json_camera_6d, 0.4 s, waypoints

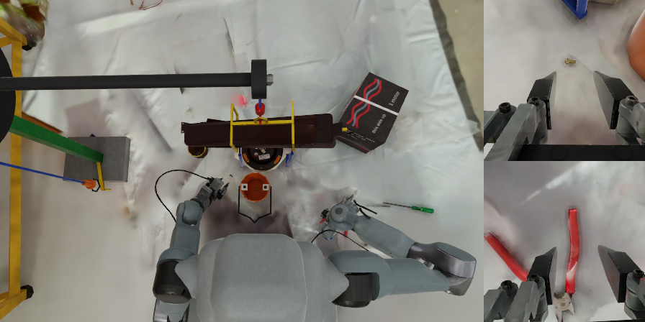R 379 258 1461, 7 19 98, -75 -64 17, 40. L -79 96 1536, 43 -36 83, 80 58 -16, 34. Camera 1591, -6 -19 -98
{"right": {"position": [0.379, 0.258, 1.461], "rotation": [-0.661, 0.744, -0.099, -0.747, -0.641, 0.175], "gripper": 0.040}, "left": {"position": [-0.079, 0.096, 1.536], "rotation": [0.421, -0.731, -0.537, 0.800, 0.578, -0.160], "gripper": 0.034}}

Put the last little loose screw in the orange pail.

{"right": {"position": [0.379, 0.257, 1.460], "rotation": [-0.660, 0.745, -0.097, -0.749, -0.642, 0.167], "gripper": 0.040}, "left": {"position": [-0.084, 0.098, 1.550], "rotation": [0.400, -0.745, -0.534, 0.815, 0.556, -0.164], "gripper": 0.035}}
